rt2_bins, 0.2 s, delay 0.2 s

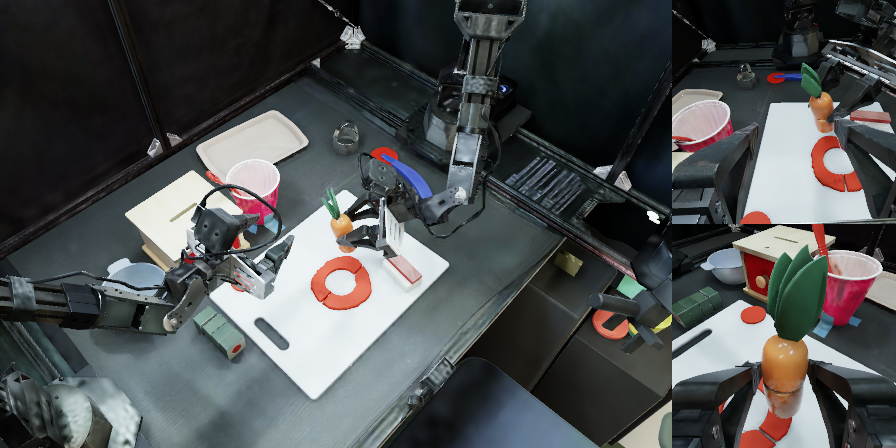R -52 -64 99, 68 54 -50, 62 -78 -1, 37. L -17 63 188, 13 -98 -15, -99 -12 -4, 62. Camera -459 367 867, 44 -44 -78, -71 -70 0

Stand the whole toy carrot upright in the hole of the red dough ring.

0 124 132 119 133 124 134 145 128 128 128 128 128 128 0
